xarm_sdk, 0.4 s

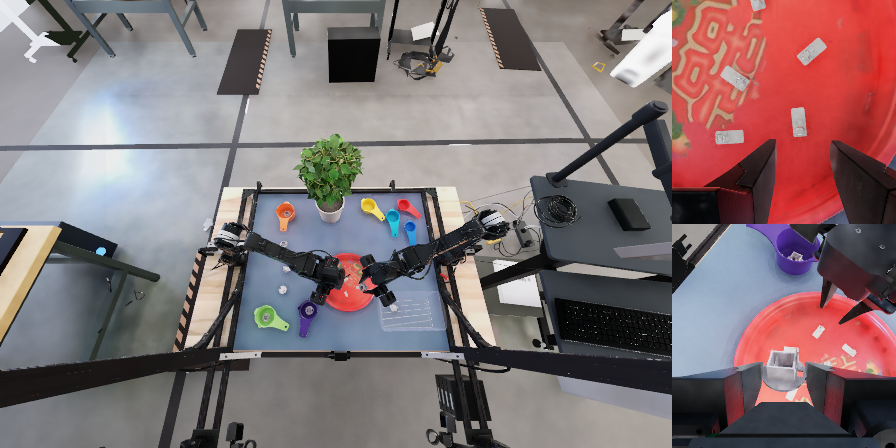R -140 -83 142, -21 58 -79, 90 43 8, 32. L -116 39 62, -8 -32 -94, -95 32 -3, 28. Camera -301 19 1035, 43 0 -90, 0 -100 0
right.set_servo_cartesian([-140.1, -83.3, 141.7, 174.4, -37.6, 119.3])
right.set_gripper_position(345)
left.set_servo_cartesian([-116.2, 38.6, 61.6, -178.4, -19.5, -109.4])
left.set_gripper_position(303)

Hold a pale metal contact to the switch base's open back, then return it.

right.set_servo_cartesian([-140.4, -83.5, 141.6, 174.4, -37.6, 119.3])
right.set_gripper_position(0)
left.set_servo_cartesian([-115.6, 42.0, 57.2, -179.9, -17.4, -105.6])
left.set_gripper_position(293)
